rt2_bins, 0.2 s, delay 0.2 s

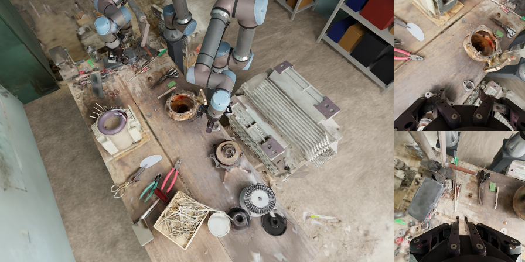R 517 -68 208, -13 -2 -99, -16 99 0, 15. L 406 584 185, -5 -18 -98, -83 -54 14, 87. Camera 883 993 1314, -31 -33 -89, -74 67 1

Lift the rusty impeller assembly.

0 128 128 128 128 128 128 209 129 136 127 130 128 135 1
